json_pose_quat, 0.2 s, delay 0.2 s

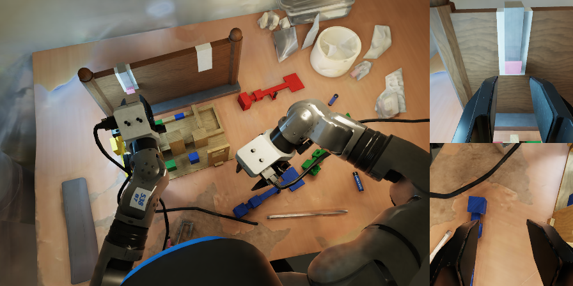R 200 -131 89, -17 62 -77, 97 25 -2, 40. L 425 15 118, 98 -11 -17, -11 -99 -2, 28. Camera 90 -14 687, 32 -14 -94, -40 -92 0
{"right": {"position": [0.200, -0.131, 0.089], "rotation": [0.273, -0.577, -0.743, -0.202], "gripper": 0.040}, "left": {"position": [0.425, 0.015, 0.118], "rotation": [0.029, 0.764, -0.048, 0.643], "gripper": 0.028}}

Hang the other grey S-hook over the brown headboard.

{"right": {"rotation": [0.274, -0.576, -0.743, -0.201], "gripper": 0.041}, "left": {"position": [0.370, 0.015, 0.138], "rotation": [0.079, 0.722, -0.108, 0.679], "gripper": 0.034}}
